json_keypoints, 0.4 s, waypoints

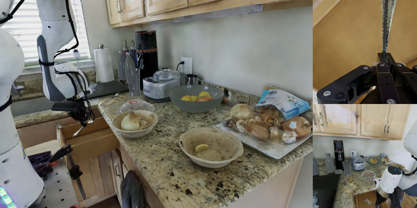R 265 466 -31, 12 10 -99, -70 72 -1, 6. Camera 122 -482 412, 51 78 -37, 83 -56 -5
{"arm": {"points": [251.5, 454.2, 87.3, 274.6, 457.1, -31.2, 256.3, 475.9, -31.4]}}

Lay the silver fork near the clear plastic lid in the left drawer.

{"arm": {"points": [245.2, 471.5, 16.0, 266.2, 479.3, -102.3, 251.9, 493.3, -102.2]}}
